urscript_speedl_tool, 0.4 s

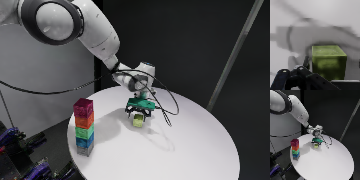R 79 534 643, -3 100 -3, -99 -2 15, 88. Camera 573, 6 46 88, 99 -13 0

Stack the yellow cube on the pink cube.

speedl(in_tool([0.000, 0.001, 0.001, 0.00, -0.01, 0.00]), a=5)
rq_move(1)
